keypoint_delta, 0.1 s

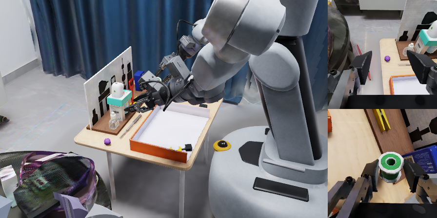R -36 673 1363, -67 74 -6, -61 -51 61, 38. L -109 544 934, -76 49 42, 44 -9 89, 57. Camera 756, -1 51 86, 100 1 0

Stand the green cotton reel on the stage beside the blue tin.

R495510500480483501501498499 L500500500502499504498500496
